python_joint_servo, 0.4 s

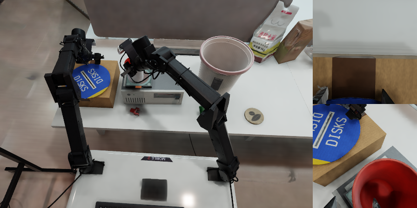R joints 50 124 133 -48 -1 -2, 387 142 273, 48 60 -64, 78 -63 -1, 31. L joints 8 131 127 -60 4 8, 542 387 115, 40 0 -92, 2 -100 1, 57. Camera -186 -9 864, 54 3 -84, 6 -100 1
right.servo_j([0.872, 2.164, 2.329, -0.840, -0.023, -0.034])
right.gripper.move(0.031)
left.servo_j([0.142, 2.292, 2.219, -1.046, 0.065, 0.147])
left.gripper.move(0.057)

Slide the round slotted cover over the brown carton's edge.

right.gripper.move(0.030)
left.servo_j([0.146, 2.231, 2.110, -0.987, 0.066, 0.150])
left.gripper.move(0.056)
